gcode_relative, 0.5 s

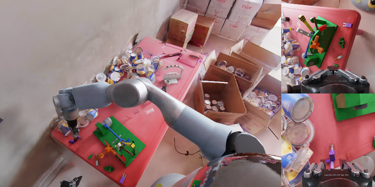R 647 -10 36, -2 29 -96, -93 35 12, 34. L 410 102 199, 22 -61 -76, -26 72 -65, 0. Camera 149 61 906, 34 -50 -80, -82 -57 0

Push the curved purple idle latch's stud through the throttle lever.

T1 G91 G1 X-0.1 Y1.7 Z-8.3 A0.0 B0.0 C0.0 S34.5
